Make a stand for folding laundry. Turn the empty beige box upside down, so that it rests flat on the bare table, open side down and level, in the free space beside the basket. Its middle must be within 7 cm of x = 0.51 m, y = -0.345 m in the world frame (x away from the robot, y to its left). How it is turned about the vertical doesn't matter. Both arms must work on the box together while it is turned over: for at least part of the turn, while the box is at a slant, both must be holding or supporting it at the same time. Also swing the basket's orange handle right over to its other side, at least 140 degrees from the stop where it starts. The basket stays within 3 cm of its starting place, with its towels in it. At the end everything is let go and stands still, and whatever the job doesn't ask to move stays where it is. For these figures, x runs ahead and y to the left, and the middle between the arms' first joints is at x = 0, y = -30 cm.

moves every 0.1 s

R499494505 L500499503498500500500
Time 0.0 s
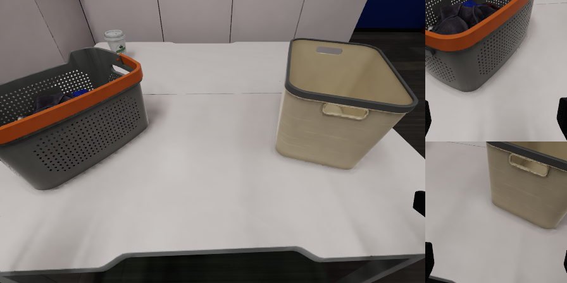C544 R565543279482549585598498522100 L420544277501550587600502497100

R499489509499500500500 L500498505495500500500
R496476522498500500500 L500497513490500500500
R495464534498500500500 L500493520487500500500
R492457549498500499500 L499493529483500500500
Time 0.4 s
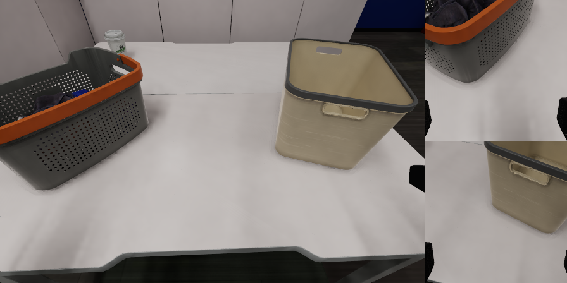C544 R564537286482554582597498523100 L419545281500562579600503497100

R490455559497501499500 L500493536480501499500
R493461568497503499500 L503496540481503498500
R496467573497504500500 L506499542482506498500
R506477575497508500500 L511500542487511497500
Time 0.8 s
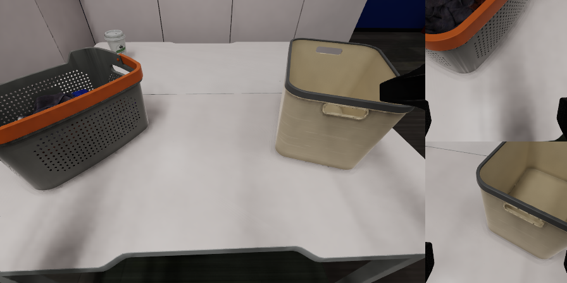C544 R562526307485560579598499520100 L420545293503579561600501493100

R516484575498512500500 L515499541491515496500
R528492572498515500500 L516496541497519494500
R538497569498518500500 L516493542502521493500
R549503564498519500500 L512488545508521492500
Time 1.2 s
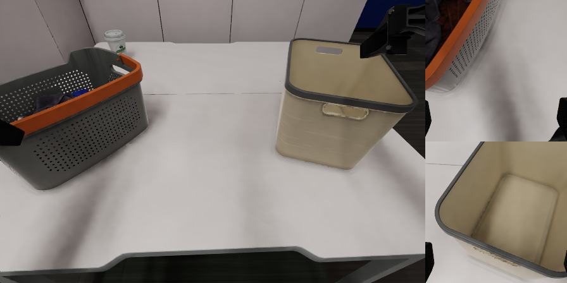C544 R571525330498565576600500503100 L424546305520582553596495473100

R554508561499519500500 L508484547513520492500
R559513556499519500500 L499481549517517493500
R561514552499519500500 L493479550520515495500
R559514543500517500500 L488479546520511496500
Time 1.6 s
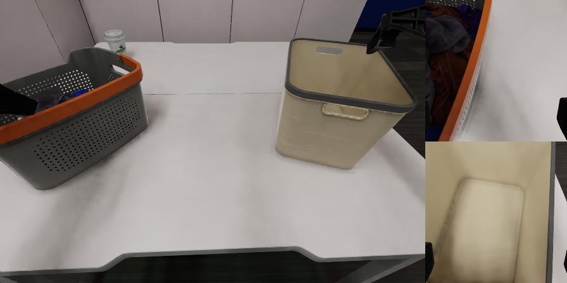C544 R589532347513569571598500482100 L424542320537572559589493454100

R554514537500515499500 L485480541519508497500
R542510526501511499500 L487483531515505498500
R531506519501508499500 L490487523511503499500
R519501512502504499500 L494491514507501499500
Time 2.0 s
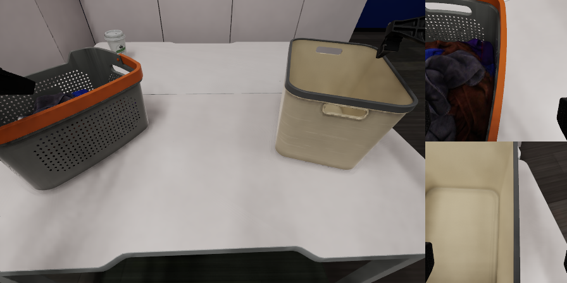C544 R601537355521571568596500471100 L420539329542562566585498448100

R511497507502502499500 L497494508504500499500
R507496505 L499495506
R505495505 L499496505
R505496504 L499496504
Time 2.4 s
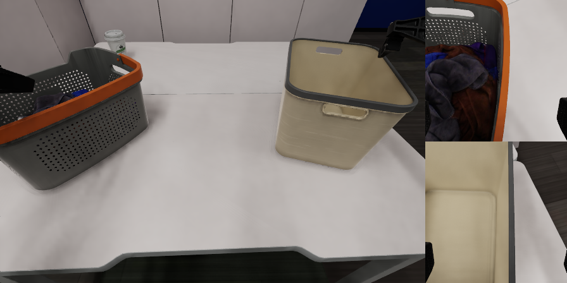C544 R603537355521570568595500470100 L420538330542561567585499448100

R504497504 L499496504
R504497503 L500496504
R502498502 L500498502
R502498501
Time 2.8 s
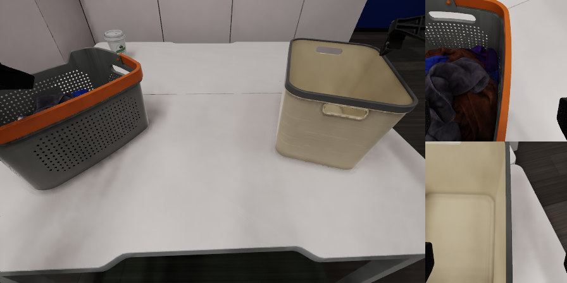C544 R604536356522569568595500469100 L420537331542560568585498448100

R501500501
R500500500
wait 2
R501504501498500500493 L504502505500501500495
R503507502496500501493 L508505510500501500495
R506515505492500502479 L518510522500501500483
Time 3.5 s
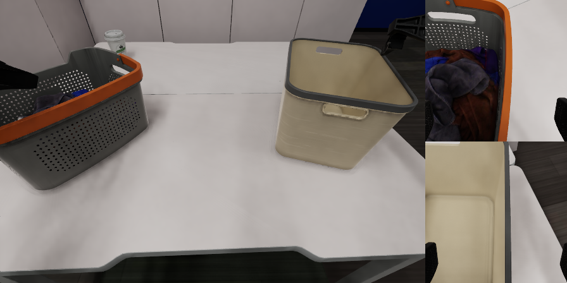C544 R605537357522570568595500469089 L421538333543560568585499448092

R508522506488499504482 L527514532500501500485
R509529508485499505473 L534518540500501499476
R509532508485499506480 L537519545500500499483
R507532509487499505482 L538520547500500499476
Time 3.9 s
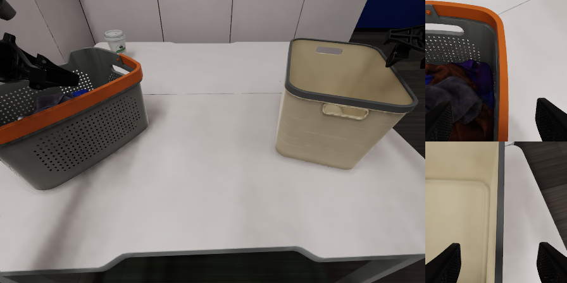C544 R609545361519579558595499470055 L433545346544560566583499445061

R506531510490500504490 L537520546500500499483
R504528511494500503492 L532519540501500499483
R503527512496500502500 L527519533501500500491
R502524512498500501495 L519517524501500500493
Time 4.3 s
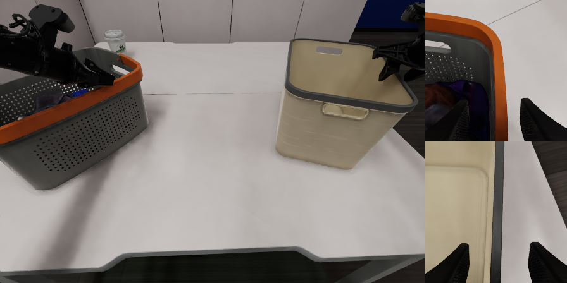C544 R611556365517584551595499470044 L443553359545560566584498445039

R503520514 L514515517
R502514511 L509510510
R501510509 L506506506
R500504505501500501460 L504502503501501500471
